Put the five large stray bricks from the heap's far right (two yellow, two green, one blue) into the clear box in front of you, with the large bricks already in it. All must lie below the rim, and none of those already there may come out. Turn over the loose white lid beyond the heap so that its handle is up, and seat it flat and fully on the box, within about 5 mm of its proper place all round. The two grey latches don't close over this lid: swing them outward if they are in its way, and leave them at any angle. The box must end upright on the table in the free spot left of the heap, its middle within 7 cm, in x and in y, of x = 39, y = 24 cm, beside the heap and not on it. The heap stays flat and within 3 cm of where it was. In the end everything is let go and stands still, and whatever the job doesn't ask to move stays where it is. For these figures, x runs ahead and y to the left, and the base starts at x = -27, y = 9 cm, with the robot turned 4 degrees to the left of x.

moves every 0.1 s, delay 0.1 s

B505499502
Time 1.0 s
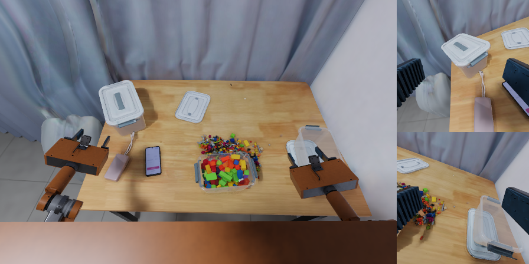C556 R592654332499537593595472513088e613634187 L395651349497537593594533490089e386644205 E500556

R504499501 B509497501
R504499501 B514495500
R502500501 B517494500
B517494500
B517494500
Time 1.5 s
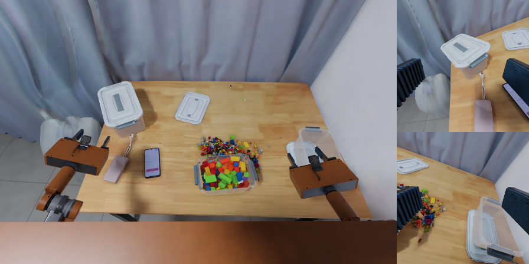C556 R596658334500537593595472511088e615638189 L399655354498537593594533489089e389648209 E500556

B517494500
B517493500
B518493500
B518493500
B518493500
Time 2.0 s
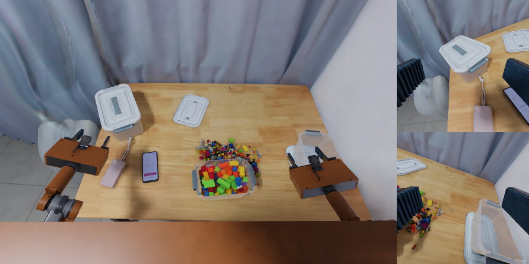C556 R598658334498537593595472513088e620637189 L401655350497537593594533490089e393647205 E500556

B518494500
B517494500
B517494500
B517493500
B517493500
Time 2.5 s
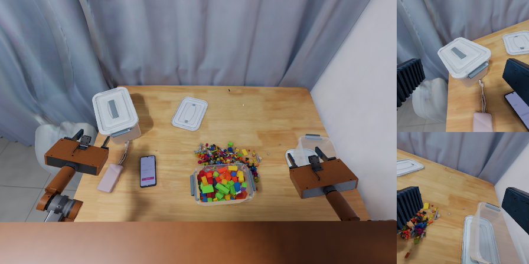C555 R596656336498537593595472513088e619635191 L399653351496537593594533491089e392646206 E500556

B517493500
B518493500
B518494500
B518494500
B517494500
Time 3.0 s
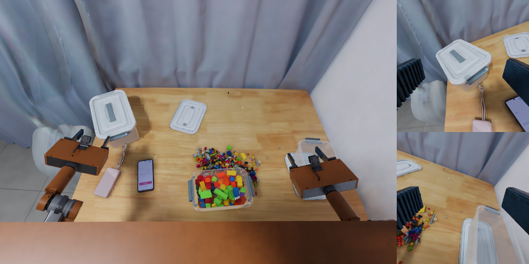C555 R598653333499537593595472512088e619632188 L402650351498537593594533489089e392643207 E500556

B517493500
B517493500
B517493500
B518494500
B518494500
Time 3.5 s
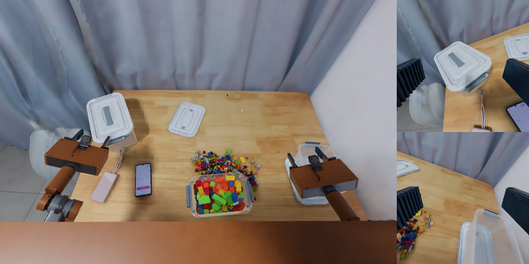C556 R598656333499537593595472512088e619636188 L402653352498537593594533489089e392646207 E500556

B513495500
B508497500
hold
hold
hold
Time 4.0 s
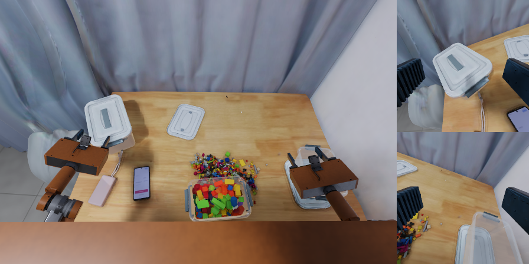C556 R595655335499537593595472512088e615635190 L398652352497537593594533490089e389645207 E500556

hold
R499502500e498501501
R495509501497502501500e490505504
R490518501493504502500e478511508
R482523501491505503500e467514512
R475528501488506504500e459516516
R467529501487506505500e451516520
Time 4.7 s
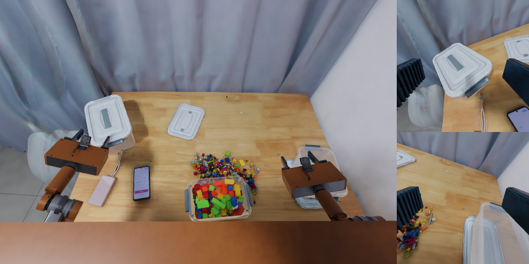C556 R590664334504548588596475510088e605639193 L398652352497537593594533490089e389645207 E500556

R460527500486506505500e445514523
R453525497484507506500e440511527
R447518496484507507500e438507529
R442510494484505508500e437502531
R440502492484505507500e438497531
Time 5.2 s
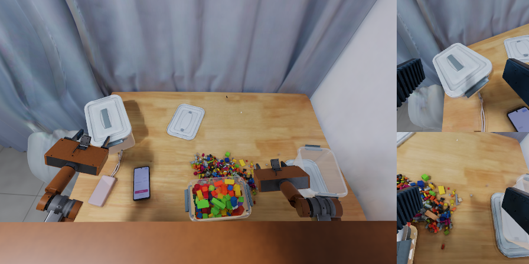C556 R567678331508573568599486504088e576644206 L398652352497537593594533490089e389645207 E500556

R441494490484504507500e440492530
R442487488486503507500e445488528
R447482487488503506500e452485524
R454481487489502505500e458485521
R463481489491502504500e466485517
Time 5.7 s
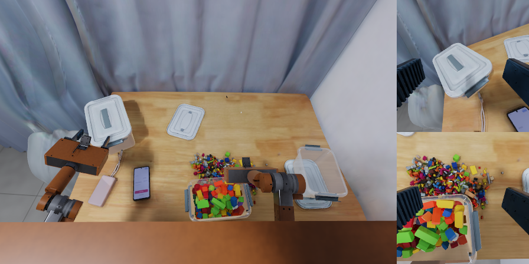C556 R539674324503589545600497499088e548640219 L398652352497537593594533490089e389645207 E500556

R472484492494501503500e475488512
R483490496497500502500e486493507
R494496499e495497503
hold
hold
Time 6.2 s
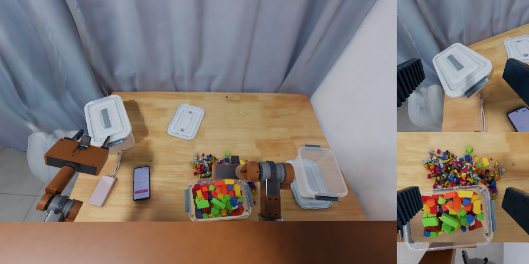C556 R530669321501593538600500498088e539635224 L398652352497537593594533490089e389645207 E500556

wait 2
R499502502e500500502
R498508507499502500500e501502507
R497515515499503500500e504504514
R497521523499504500500e506506521
R498528528499505499500e508506527
R498532533499506499500e510506532
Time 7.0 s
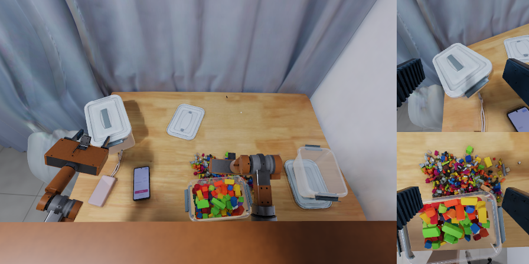C556 R528676328503593536600500493088e540637231 L398652352497537593594533490089e389645207 E500556

R499535536498508500500e511505537
R502536539498509500500e512503541
R505537539498509500500e513501542
R507536538498510500500e513499543
R510534536498511500500e513497543
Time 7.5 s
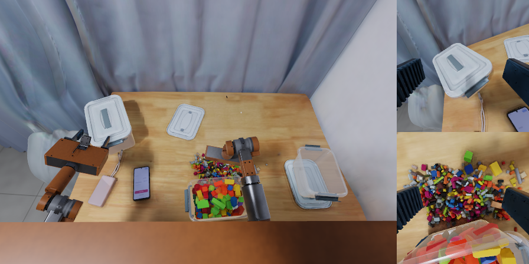C556 R528696347508595531597500477088e546639250 L398652352497537593594533490089e389645207 E500556

R511531534498511500500e513495541
R512527530498511501500e512493539
R512523526498510501500e511492535
R512519522498509501500e510492530
R510514517499507501500e508492524
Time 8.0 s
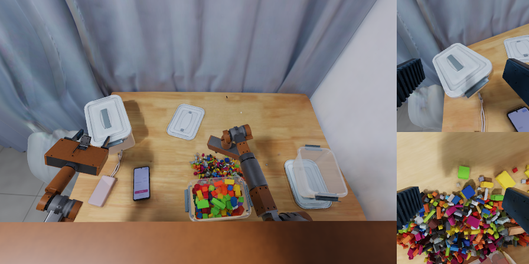C556 R533711362513596526591499458088e552636270 L398652352497537593594533490089e389645207 E500556

R508509512499506501500e506494517
R504505507499504500500e503496511
R502501504e502499504
hold
hold
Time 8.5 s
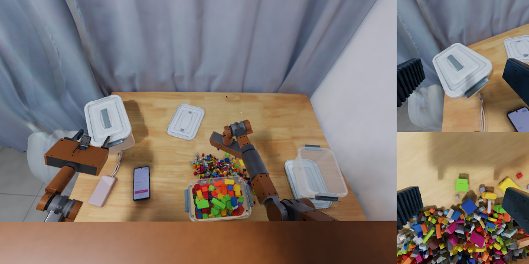C556 R535715367514596523587499451088e554633277 L398652352497537593594533490089e389645207 E500556

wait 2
R500503500501500500493
R500505501502500499493
R501507502503501498481
R501509502504502498484
R500510502504502497477
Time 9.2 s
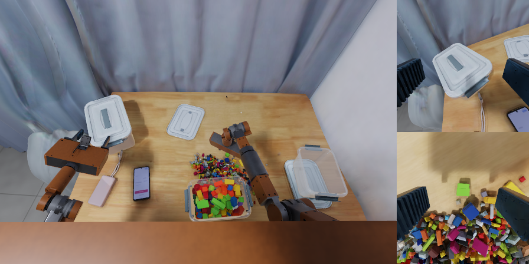C556 R536716368515595527587500450069e554634277 L398652352497537593594533490089e389645207 E500556

R500510502504502497485
R500510502504502498479
R501510502504502498486
R501506501502501498493
R501505501
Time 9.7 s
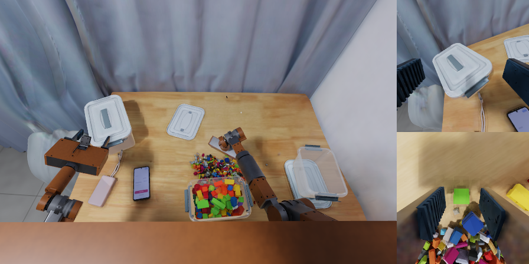C556 R537722369521592533584500446037e554634276 L398652352497537593594533490089e389645207 E500556

R501507502
R501507502
R501504502
R501504502
R501505502
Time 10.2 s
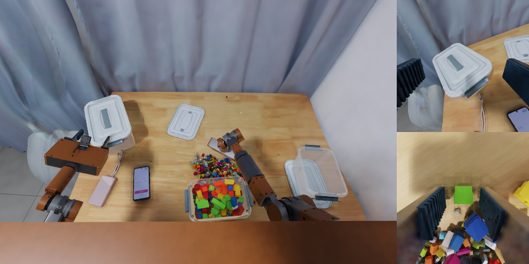C556 R536725370521592533585500447036e554633278 L398652352497537593594533490089e389645207 E500556

R501503501
hold
hold
R500501500501500500473
R501502501501500500473
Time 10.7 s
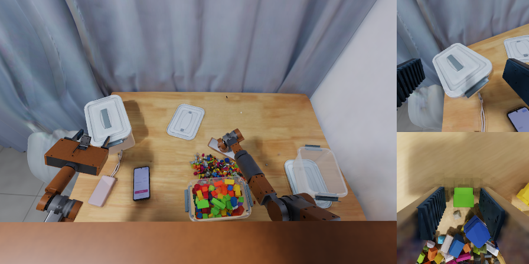C556 R537726370521592534585500447032e554633279 L398652352497537593594533490089e389645207 E500556

R501501500500500500482
R500500500500500500491
R500500500500500500491
R500500500500500500491
R499494500
R499488500
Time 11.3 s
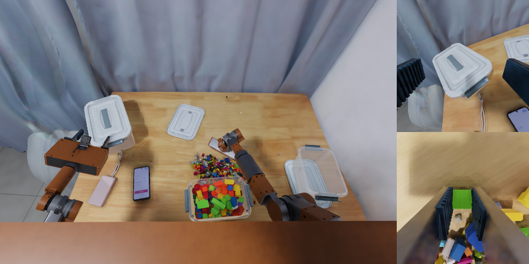C556 R537726371521591534585500447019e554633279 L398652352497537593594533490089e389645207 E500556

R500488500
R500490500
R500495499
hold
hold
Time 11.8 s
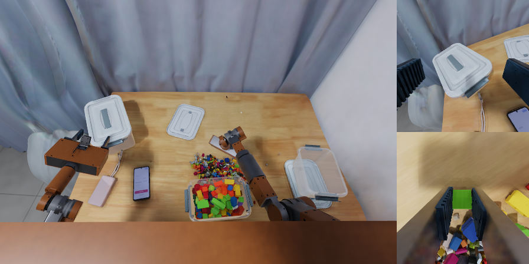C556 R538721371522591534585500447019e554634277 L398652352497537593594533490089e389645207 E500556

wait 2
R499498499e499500499
R498491496499498499490e498502495
R497482491497495499490e496504489
R495474486496492499490e495505484
R494468480495491499490e494506479
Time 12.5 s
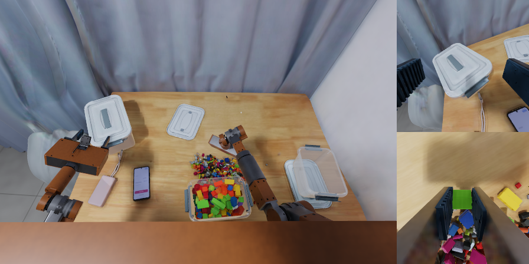C556 R537716368521592532587497451019e553635273 L398652352497537593594533490089e389645207 E500556

R494463475494489500490e493507476
R493460470494488501490e492506474
R494460466495488502490e492506473
R495461464495488503490e493505473
R496465465496488503490e493504476
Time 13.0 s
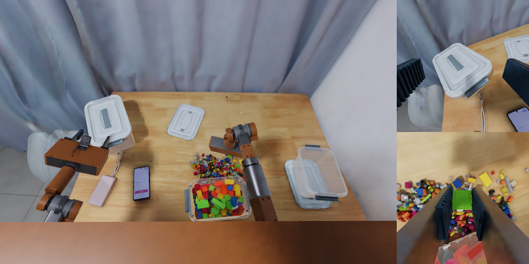C556 R535695353514596526596493472019e550638261 L398652352497537593594533490089e389645207 E500556

R496470469497490503490e494503480
R498477475498492503490e496502485
R499487486499495502490e498501491
R500496495e499500497
R500499499
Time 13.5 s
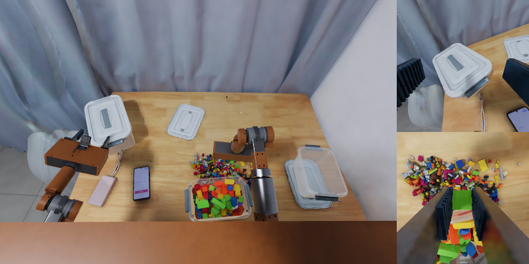C556 R534683340506597523599497487019e548639252 L398652352497537593594533490089e389645207 E500556

hold
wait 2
R498506487498497500490e501503490
R495518454495488499490e506508466
R490527418491478499490e512512438
R487527397488472501490e515508425
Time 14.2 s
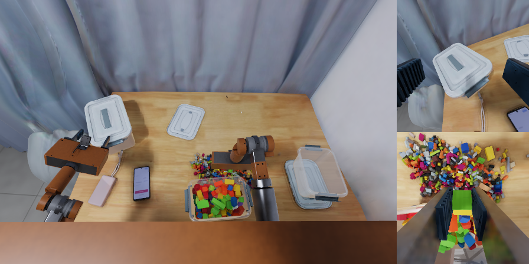C556 R531687327503598519600496501019e549641243 L398652352497537593594533490089e389645207 E500556

R486519402489474502490e514502428
R491510432493483502490e510498450
R497504470497493501490e504499478
R500501494
hold
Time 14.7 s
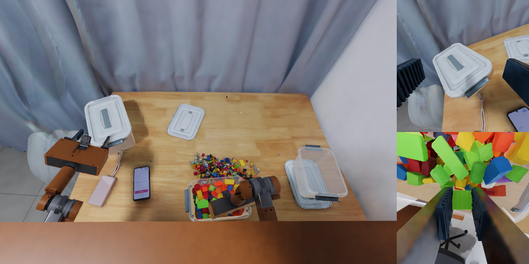C556 R526694292497600505595501532019e554642218 L398652352497537593594533490089e389645207 E500556

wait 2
R500503501
R500506501
R500508500
R500509499
R500508499
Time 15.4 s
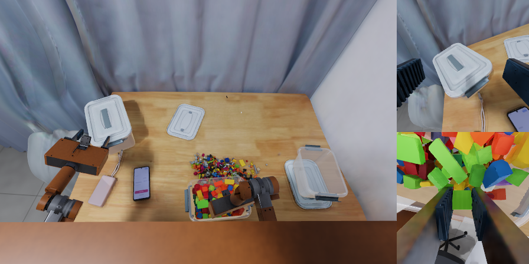C556 R526696294497600507595501532019e554642218 L398652352497537593594533490089e389645207 E500556

R501506500
R501506500
R500506499
R500504499
R500502500500501500514
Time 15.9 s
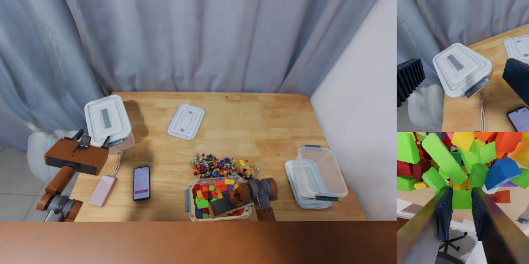C556 R527699294497600507595501532019e555643217 L398652352497537593594533490089e389645207 E500556

R500501500500501500512
R500495500500500500511
R500489500
R500491500
R499492500
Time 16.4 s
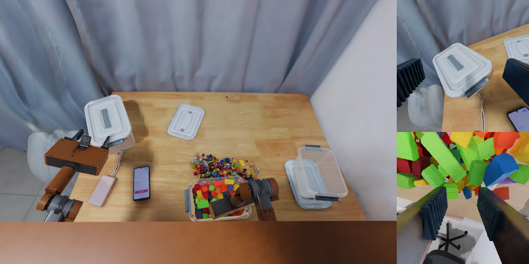C556 R527698293498600506595501531033e555643217 L398652352497537593594533490089e389645207 E500556

R500491500
R500494501
R500498501
hold
hold
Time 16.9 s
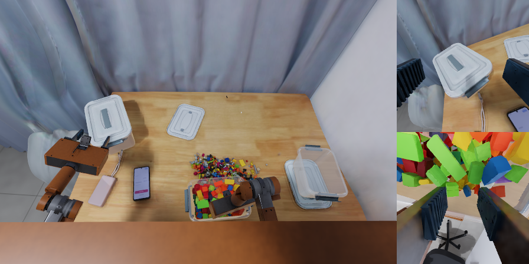C556 R527695293497600506595501532033e554642220 L398652352497537593594533490089e389645207 E500556

R501500510e500502510
R505500537501502499500e501505535
R509496568502504499500e501505564
R511487587503505500500e502501582
R511478591503506501500e502493585
R509474579502505502500e502487575
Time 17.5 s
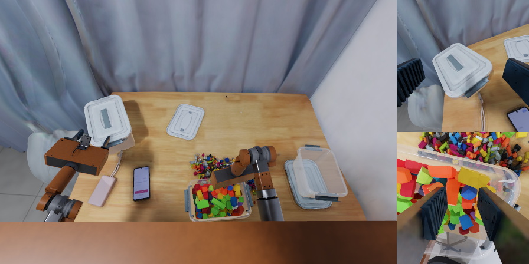C556 R530692322498600508597500526033e554643243 L398652352497537593594533490089e389645207 E500556

R504479551502503502500e501489548
R501490521e501495519
R500498504
hold
hold
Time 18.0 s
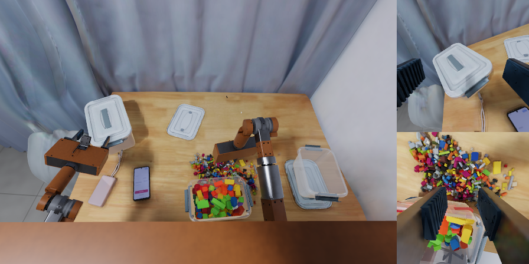C556 R532685340497599511597501522033e555640262 L398652352497537593594533490089e389645207 E500556

hold
R500504503e501499503
R500513512e503499507
R501525522500499499500e505498513
R502535529501499499500e508497518
R503541531e510496520
R505543529501500500500e510495521
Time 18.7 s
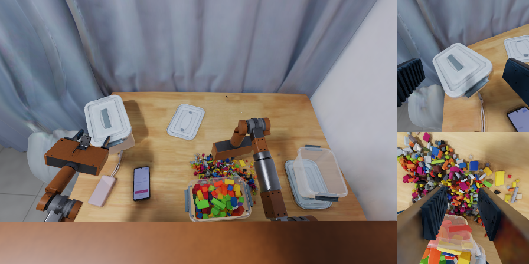C556 R532698349497599512597500524033e557639268 L398652352497537593594533490089e389645207 E500556

R506541526e510495520
R506537520500501500500e509494519
R505528514e507495515
R503516508e504497508
R501506503e502499502
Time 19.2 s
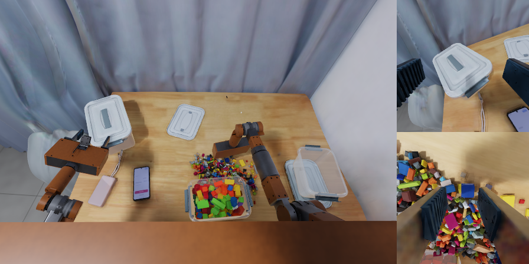C556 R534716360497599513597500523033e562636277 L398652352497537593594533490089e389645207 E500556

hold
hold
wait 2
R502504502501501500500
R503508504
R502506502
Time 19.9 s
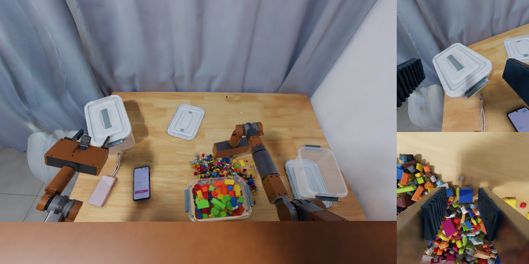C556 R534718361497599513598500522033e562636278 L398652352497537593594533490089e389645207 E500556

R500505501
R500507502
R501508502499501500500
R501506502
R500505501
